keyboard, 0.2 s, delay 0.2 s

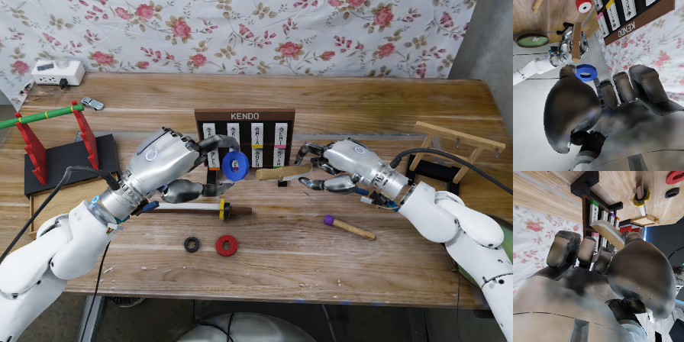R 95 692 483, -89 45 3, 21 48 -85, 24, tips 31 -142 244, 31 -176 244, 29 -143 144, 51 -138 138, 63 -148 117. L -48 559 401, 74 58 36, 20 -68 70, 49, tips -49 141 231, -47 203 231, -14 157 133, 6 160 130, 24 168 117. Camera 877, 0 82 57, 100 0 0

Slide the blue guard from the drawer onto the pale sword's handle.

R> x19 L> d6 f1 w1 i1 e1 x17
